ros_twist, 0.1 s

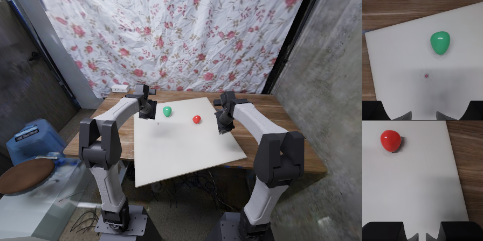R 402 -181 139, 46 5 -89, 14 -99 2, 11. L 478 218 149, 65 -3 -76, -4 -100 0, 39. Camera -120 0 712, 73 5 -69, 7 -100 0

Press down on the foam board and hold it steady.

right_twist: {linear: {x: 0.041, y: 0.033, z: -0.089}, angular: {x: -0.03, y: 0.30, z: 0.06}}
right_gripper: {position: 0.008}
left_twist: {linear: {x: 0.109, y: -0.022, z: -0.074}, angular: {x: 0.01, y: 0.15, z: -0.04}}
left_gripper: {position: 0.038}
